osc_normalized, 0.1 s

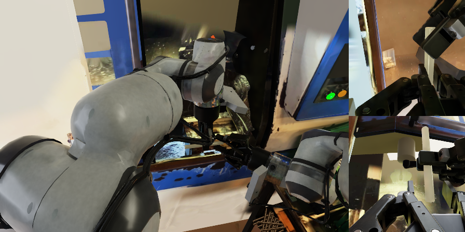R 413 22 318, 37 93 -7, 8 4 100, 44. L 394 62 317, -18 -8 -98, -92 -35 19, 12. Camera -122 53 966, 69 15 -71, 21 -98 0

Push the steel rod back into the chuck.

[0.005, -0.001, -0.007, 0.000, -0.011, -0.002, 0.91, 0.000, 0.004, 0.001, 0.000, 0.000, 0.000, 0.99]
